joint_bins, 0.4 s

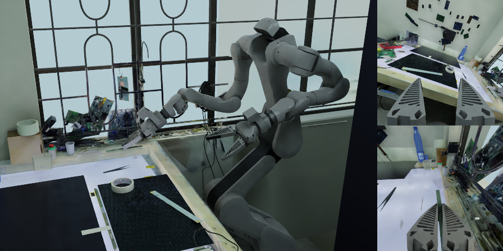R joints -73 -9 -4 -118 26 -58 -25, 626 -231 27, 80 -7 -59, -8 -100 0, 10. L joints 141 -17 -10 -166 -17 31 -11, 353 257 173, 92 -1 -38, 12 -94 32, 119. Camera 955 1633 814, -31 -89 -34, -94 33 0

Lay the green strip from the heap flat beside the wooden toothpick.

127 128 127 132 127 133 129 59 128 128 128 128 128 128 128 252
